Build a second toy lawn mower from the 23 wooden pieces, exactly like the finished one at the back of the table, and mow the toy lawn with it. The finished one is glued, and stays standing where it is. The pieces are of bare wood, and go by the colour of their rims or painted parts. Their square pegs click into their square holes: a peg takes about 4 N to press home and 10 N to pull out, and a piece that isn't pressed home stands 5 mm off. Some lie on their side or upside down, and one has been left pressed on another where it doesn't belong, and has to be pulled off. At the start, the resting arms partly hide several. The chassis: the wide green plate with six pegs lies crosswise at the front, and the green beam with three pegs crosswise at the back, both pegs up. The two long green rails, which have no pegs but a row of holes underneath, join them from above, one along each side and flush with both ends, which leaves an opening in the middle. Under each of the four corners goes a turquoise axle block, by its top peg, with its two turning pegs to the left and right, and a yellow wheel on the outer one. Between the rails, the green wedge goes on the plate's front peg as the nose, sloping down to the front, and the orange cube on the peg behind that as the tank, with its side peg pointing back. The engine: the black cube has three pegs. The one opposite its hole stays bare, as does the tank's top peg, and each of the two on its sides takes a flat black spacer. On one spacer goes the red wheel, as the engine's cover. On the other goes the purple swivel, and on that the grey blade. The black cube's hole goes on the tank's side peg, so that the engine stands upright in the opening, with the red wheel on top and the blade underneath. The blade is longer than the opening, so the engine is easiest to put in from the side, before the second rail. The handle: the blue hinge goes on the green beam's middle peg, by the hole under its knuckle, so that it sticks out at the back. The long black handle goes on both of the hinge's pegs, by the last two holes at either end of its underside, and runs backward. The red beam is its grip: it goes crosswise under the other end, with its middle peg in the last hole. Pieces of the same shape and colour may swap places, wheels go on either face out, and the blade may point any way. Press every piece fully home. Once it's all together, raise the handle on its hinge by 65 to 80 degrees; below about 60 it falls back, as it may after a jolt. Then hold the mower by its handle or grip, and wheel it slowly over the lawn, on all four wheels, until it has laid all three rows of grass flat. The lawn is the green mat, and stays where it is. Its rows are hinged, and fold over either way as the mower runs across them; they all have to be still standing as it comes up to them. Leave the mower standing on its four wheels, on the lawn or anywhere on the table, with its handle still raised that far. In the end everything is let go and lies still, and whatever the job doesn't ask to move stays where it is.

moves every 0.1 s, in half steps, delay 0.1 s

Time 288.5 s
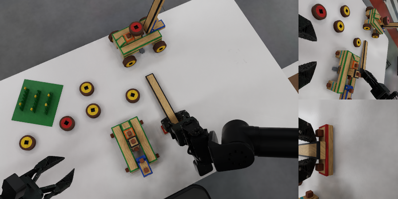C572 R516744316473579555410499457031e612661270 L437721272557557559571501430044e396639160

hold
hold
R499502498500500500517
R499502498500500500517
R500502498500500500515
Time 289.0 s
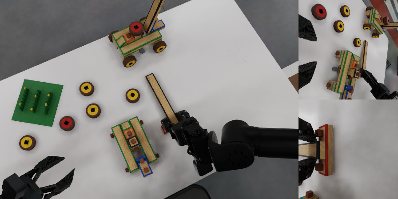C572 R516744316473580554410499457040e613662270 L437721272557557559571501430044e396639160

R501498502502500500508
R503490497
R505482489
R510466478
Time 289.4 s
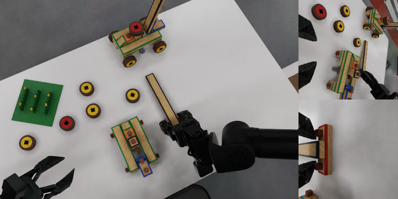C572 R516743315473579555410499457047e614661269 L437721272557557559571501430044e396639160

R516454471
R511468482
R503488495
hold
